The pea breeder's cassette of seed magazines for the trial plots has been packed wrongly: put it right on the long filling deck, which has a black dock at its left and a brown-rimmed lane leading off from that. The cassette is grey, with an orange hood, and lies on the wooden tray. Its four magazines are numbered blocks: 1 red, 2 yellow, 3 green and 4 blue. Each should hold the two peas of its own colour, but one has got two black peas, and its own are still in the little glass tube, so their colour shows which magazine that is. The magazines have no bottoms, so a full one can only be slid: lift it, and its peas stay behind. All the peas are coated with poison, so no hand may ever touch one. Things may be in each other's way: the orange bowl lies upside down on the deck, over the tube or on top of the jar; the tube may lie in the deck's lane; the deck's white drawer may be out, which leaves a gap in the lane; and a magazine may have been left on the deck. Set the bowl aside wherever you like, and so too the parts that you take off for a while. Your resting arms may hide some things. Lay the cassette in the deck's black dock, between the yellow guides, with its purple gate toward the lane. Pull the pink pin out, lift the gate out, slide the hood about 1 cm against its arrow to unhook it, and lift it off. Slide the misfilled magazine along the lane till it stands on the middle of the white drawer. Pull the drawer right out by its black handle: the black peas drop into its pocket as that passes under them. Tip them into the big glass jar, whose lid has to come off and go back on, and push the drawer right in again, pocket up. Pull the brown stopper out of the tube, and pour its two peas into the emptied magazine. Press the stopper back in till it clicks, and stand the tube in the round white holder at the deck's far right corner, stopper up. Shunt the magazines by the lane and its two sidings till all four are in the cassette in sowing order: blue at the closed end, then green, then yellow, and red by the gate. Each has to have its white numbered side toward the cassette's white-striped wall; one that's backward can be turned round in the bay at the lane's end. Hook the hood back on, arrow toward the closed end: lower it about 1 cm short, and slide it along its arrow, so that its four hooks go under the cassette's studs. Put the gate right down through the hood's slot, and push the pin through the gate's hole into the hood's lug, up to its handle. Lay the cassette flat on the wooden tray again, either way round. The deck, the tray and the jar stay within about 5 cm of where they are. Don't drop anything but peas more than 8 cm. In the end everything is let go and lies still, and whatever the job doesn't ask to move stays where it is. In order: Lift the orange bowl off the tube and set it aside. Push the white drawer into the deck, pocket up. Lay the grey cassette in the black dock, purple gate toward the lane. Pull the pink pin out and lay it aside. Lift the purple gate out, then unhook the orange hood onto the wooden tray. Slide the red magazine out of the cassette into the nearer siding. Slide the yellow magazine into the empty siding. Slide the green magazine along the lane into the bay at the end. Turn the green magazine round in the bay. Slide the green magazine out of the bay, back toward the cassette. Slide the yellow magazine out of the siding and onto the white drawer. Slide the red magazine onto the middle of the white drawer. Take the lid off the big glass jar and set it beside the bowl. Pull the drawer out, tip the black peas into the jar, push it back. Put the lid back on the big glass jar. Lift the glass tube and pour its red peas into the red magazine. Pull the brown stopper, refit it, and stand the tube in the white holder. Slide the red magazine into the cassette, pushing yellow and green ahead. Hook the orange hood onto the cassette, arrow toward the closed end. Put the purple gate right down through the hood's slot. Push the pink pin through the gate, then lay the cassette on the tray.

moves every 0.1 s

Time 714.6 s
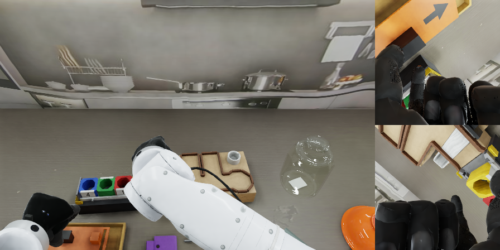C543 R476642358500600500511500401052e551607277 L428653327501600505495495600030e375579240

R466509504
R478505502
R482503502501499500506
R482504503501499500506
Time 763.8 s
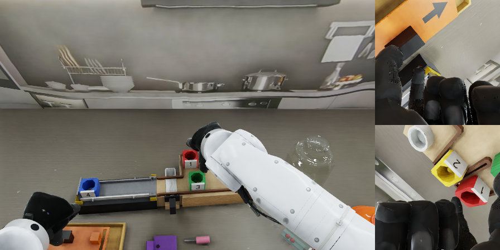C543 R512645375501600501512501401056e573600279 L428652327501600506495494600032e375579240

R507500513
R507503513
R508503514
R507503512
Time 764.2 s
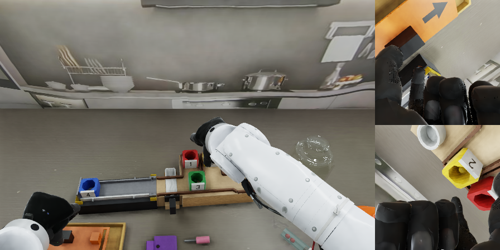C543 R514646380501600501513501401056e572599281 L428652327501600506495494600032e375579240

R505502509
R504502507
R503501507
R504502507
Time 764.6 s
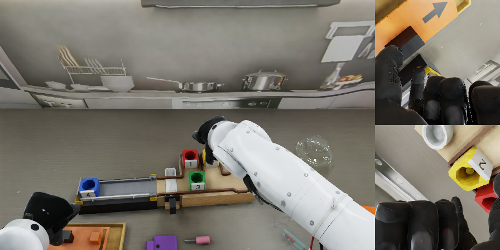C543 R516647383501600501513501401056e571598282 L428652327501600506495494600032e375579240

R504502507
R503501505
R501500502
hold
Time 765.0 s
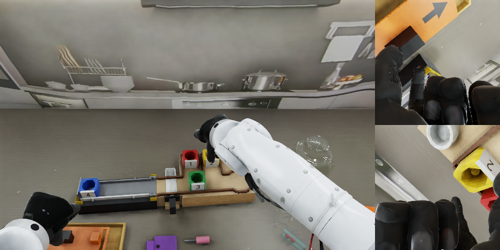C543 R517647385501600501512501401056e570598282 L428652327501600506495494600032e375579240

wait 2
R500508500
R501515500
R502520499
R502521499
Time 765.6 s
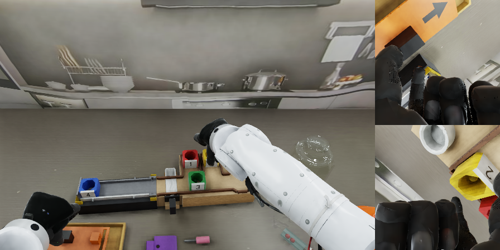C543 R517652385500600501513501401056e569599282 L428652327501600506495494600032e375579240

R501514499499500500460
R501506499499500500460
R500501499500500500465
R500502499500500500465
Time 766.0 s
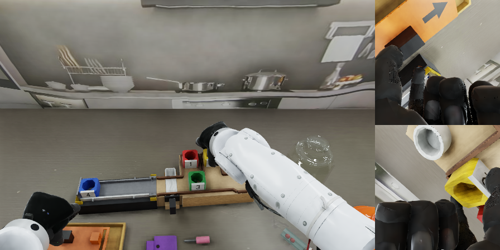C543 R517654385500600501513501401040e569599282 L428652327501600506495494600032e375579240

R500502499500500500465
R502501487
R503501476
R504502470
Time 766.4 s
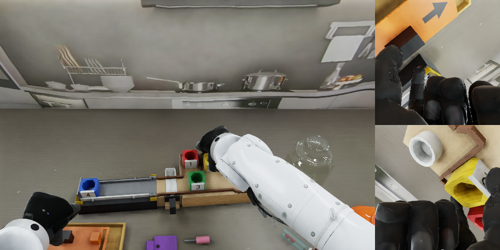C543 R517654379500600501513501401040e572601278 L428652327501600506495494600032e375579240

R503501470
R503501469
R503501469
R503502477
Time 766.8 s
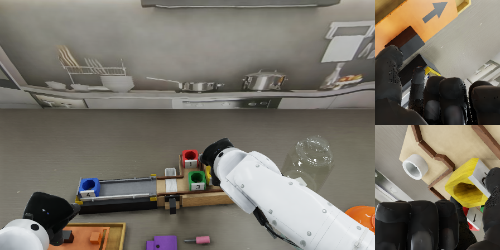C543 R518654368500600501513501401040e579603272 L428652327501600506495494600032e375579240

R502502485
R499501493
R496502497
R483501498
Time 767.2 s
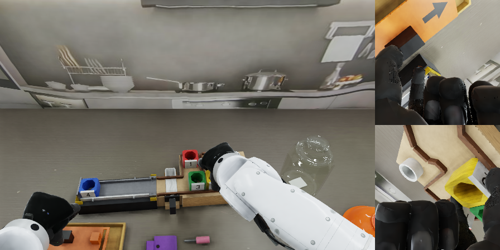C543 R517654365500600501513501401040e579603270 L428652327501600506495494600032e375579240

R472501497
R466500496
R468501497
R471501497
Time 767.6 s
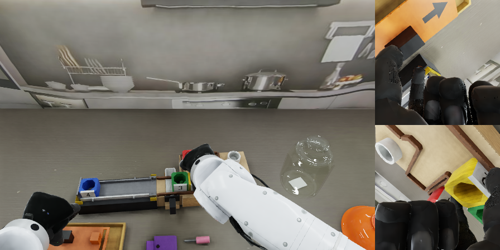C543 R504654364500600501513501401040e572605273 L428652327501600506495494600032e375579240

R475501498
R481501498
R490500499
R492500499
